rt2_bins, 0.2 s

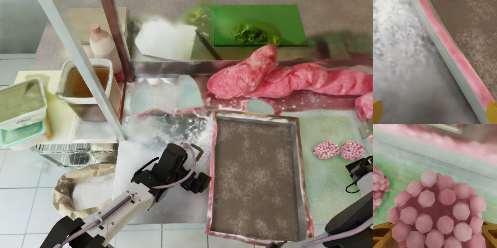R 255 -596 45, 20 -57 -80, -94 -34 1, 51. L 281 -17 67, 35 -57 -74, -61 -74 28, 93. Camera 58 7 851, 45 0 -89, -1 -100 -1

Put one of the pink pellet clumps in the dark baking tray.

0 131 135 143 128 127 126 228 128 130 127 120 119 111 1
